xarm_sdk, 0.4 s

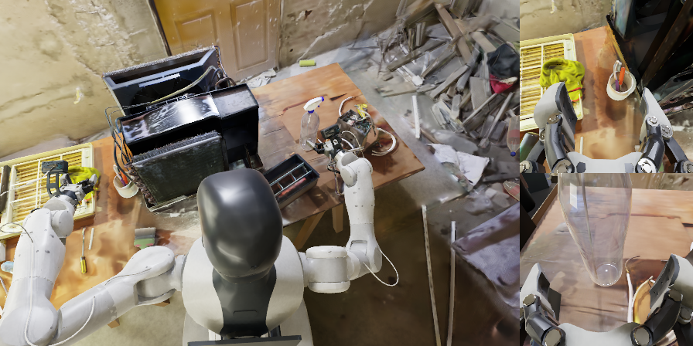R 588 -324 148, 87 44 -21, 45 -89 1, 120. L 347 543 295, 88 5 -47, 6 -100 1, 78. Camera -185 -46 1226, 49 -2 -87, -4 -100 -1
right.set_servo_cartesian([588.1, -323.7, 148.3, 177.6, -77.8, 29.0])
right.set_gripper_position(805)
left.set_servo_cartesian([346.5, 543.3, 294.6, 178.3, -61.9, 5.3])
left.set_gripper_position(528)

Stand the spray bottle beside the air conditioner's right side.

right.set_servo_cartesian([631.6, -291.1, 142.5, 178.6, -77.9, 28.3])
right.set_gripper_position(804)
left.set_servo_cartesian([346.6, 543.2, 294.5, 178.1, -61.9, 5.5])
left.set_gripper_position(534)
